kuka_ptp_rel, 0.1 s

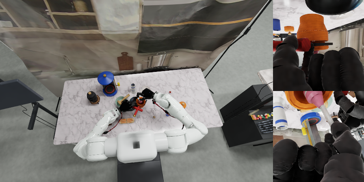R joints -72 -39 55 -109 -21 -14 16, 418 -52 242, -30 78 -56, -92 -38 -4, 10, tips 11 -152 193, -4 -158 183, -12 -132 120, 20 -127 119, 24 -145 107. L joints 83 -52 -50 -96 68 -23 22, 379 -10 143, -13 -78 -61, 80 -44 40, 21, tips -10 141 207, -4 164 191, -15 134 118, 3 130 109, 11 131 104. Camera -125 -11 1367, 48 -2 -88, -9 -100 -3

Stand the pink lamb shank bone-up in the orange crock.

R: PTP_REL {A1 -0.51, A2 -0.79, A3 -0.69, A4 1.49, A5 -1.42, A6 -0.88, A7 -1.31}
R: GRIP(0.0)
L: GRIP(0.0)
